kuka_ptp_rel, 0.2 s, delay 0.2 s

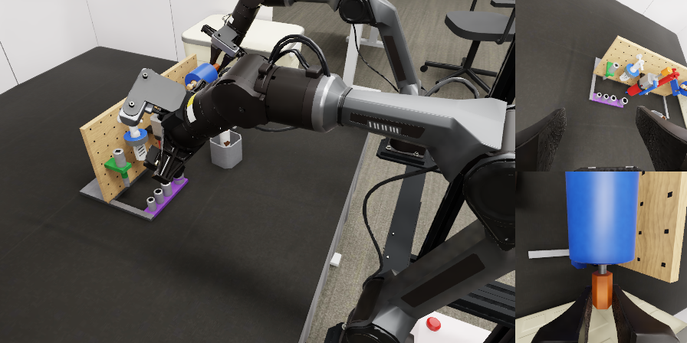R joints 2 122 -111 8 56 -93, 540 -282 178, 46 14 -88, 89 -5 46, 19. L joints -5 71 -62 -13 36 -14, 361 232 302, 73 -22 -65, 6 -92 39, 76. Camera 50 620 639, 29 -71 -64, -93 -38 1

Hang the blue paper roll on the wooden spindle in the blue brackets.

R: PTP_REL {A1 -0.05, A2 0.02, A3 0.01, A4 0.02, A5 0.02, A6 -0.06}
R: GRIP(0.0)
L: PTP_REL {A1 5.83, A2 -8.01, A3 7.34, A4 -2.30, A5 2.50, A6 13.18}
L: GRIP(76.2)
